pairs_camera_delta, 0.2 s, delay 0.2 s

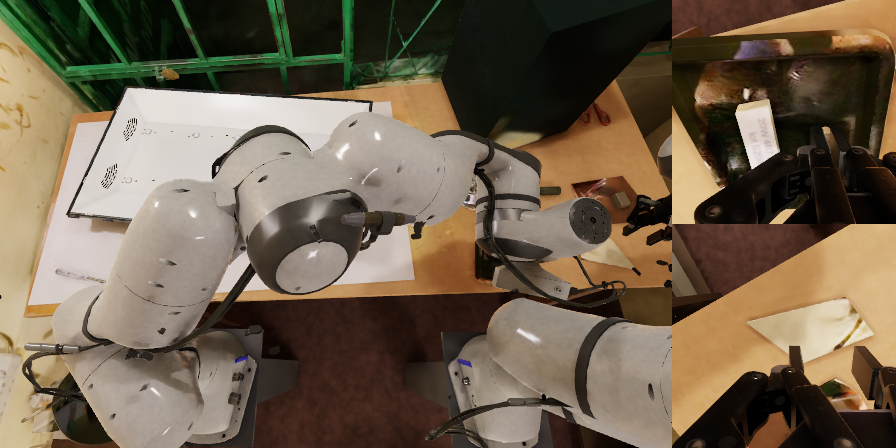R 639 23 732, -2 48 88, -88 -42 21, 44. L 385 70 834, 5 22 97, -98 -20 10, 9. Camera 833, -4 -37 -93

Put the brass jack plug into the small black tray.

R: grip=+1 | L: position x=+2 y=-1 z=+0 rotation rx=+0.2 ry=+0.3 rz=-0.3 grip=+12
